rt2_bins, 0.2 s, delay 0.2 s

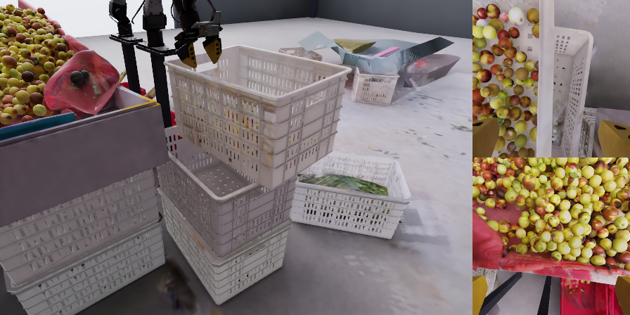R 269 -172 427, 47 2 -88, 3 -100 -1, 94. L 115 609 181, -1 48 -88, 100 2 0, 69. Camera 658 1315 405, -59 -61 -53, -73 69 2

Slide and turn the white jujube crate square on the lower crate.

0 128 128 128 128 128 128 0 129 135 109 128 128 128 114
